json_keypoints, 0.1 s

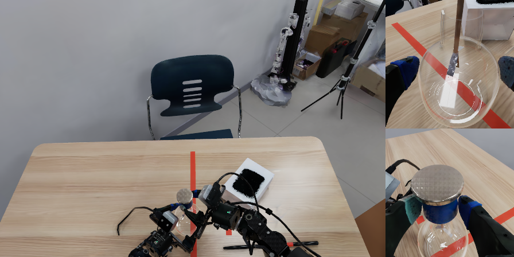R 321 15 169, 48 85 -24, 87 -49 0, 40. L 321 12 75, 74 -65 -17, -66 -75 0, 89. Camera -40 -19 891, 66 1 -75, -1 -100 -3
{"right": {"points": [264.1, -86.6, 198.4, 295.1, 29.6, 169.3, 347.3, 0.1, 169.1]}, "left": {"points": [232.1, 90.0, 96.1, 285.2, -28.7, 75.2, 356.9, 53.1, 75.4]}}

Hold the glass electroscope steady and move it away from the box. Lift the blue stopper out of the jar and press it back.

{"right": {"points": [263.1, -86.0, 234.1, 311.0, 20.4, 204.4, 328.5, 10.6, 204.3]}, "left": {"points": [231.5, 92.6, 95.1, 298.7, -10.6, 75.3, 343.2, 40.6, 75.7]}}
